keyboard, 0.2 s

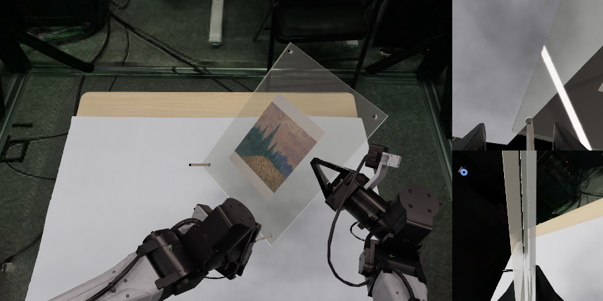R 170 623 331, -62 8 78, 55 75 36, 5. L 43 714 219, 51 77 39, 36 -60 72, 49. Camera 849, 0 86 50, 100 1 0

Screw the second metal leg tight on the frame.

R> x5 L> d1 r1 s1
